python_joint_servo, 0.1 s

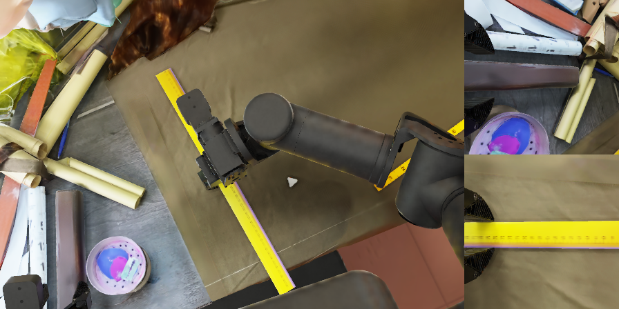R joints -35 -17 56 -77 -115 50 -79, 353 -37 12, 0 0 -100, 10 -99 0, 34. L joints 42 32 16 -139 26 62 -9, 263 315 78, 48 -15 -86, -31 -95 0, 57. Camera 154 30 1158, 20 -9 -98, -40 -92 0
right.servo_j([-0.609, -0.297, 0.970, -1.343, -2.009, 0.876, -1.371])
right.gripper.move(0.034)
left.servo_j([0.729, 0.562, 0.286, -2.431, 0.450, 1.091, -0.148])
left.gripper.move(0.057)

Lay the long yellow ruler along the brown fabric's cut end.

right.servo_j([-0.616, -0.308, 0.990, -1.350, -2.019, 0.864, -1.363])
right.gripper.move(0.000)
left.servo_j([0.721, 0.566, 0.273, -2.416, 0.445, 1.082, -0.147])
left.gripper.move(0.056)
